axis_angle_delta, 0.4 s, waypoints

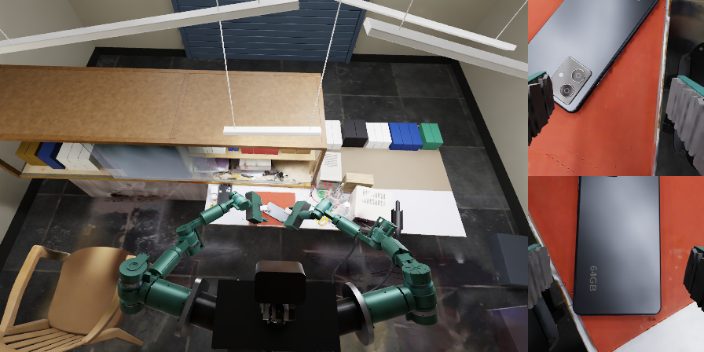R 466 -80 60, 31 40 -87, 88 -47 9, 80. L 468 39 64, 4 -50 -86, -100 -8 0, 69. Camera -82 38 1528, 47 1 -88, 3 -100 1

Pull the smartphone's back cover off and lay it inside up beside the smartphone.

right position: 0.6 0.3 -3.2; rotation: 0.76 -0.33 -0.56 0.8
left position: 0.0 0.0 0.0; rotation: 0.18 -0.15 0.97 0.1
